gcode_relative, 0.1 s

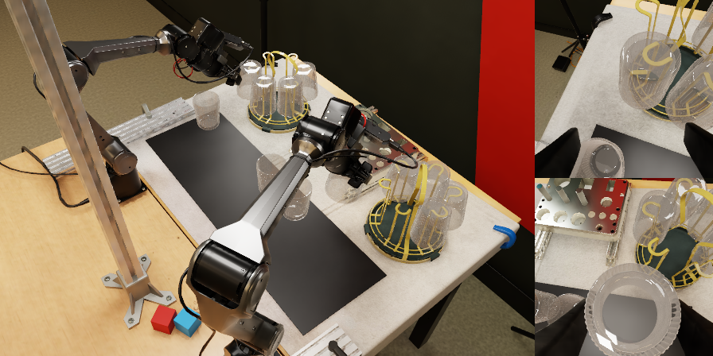R 332 -170 256, 59 11 -80, 12 -99 -4, 70. L 365 347 184, 60 23 -76, 33 -94 -2, 89. Camera -220 -611 969, 41 54 -74, 79 -61 0

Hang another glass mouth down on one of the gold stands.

T1 G91 G1 X18.9 Y-4.1 Z9.0 A0.2 B0.2 C-3.3 S28.6
T2 G91 G1 X-10.2 Y8.1 Z-6.4 A-0.4 B0.6 C-0.2 S99.8
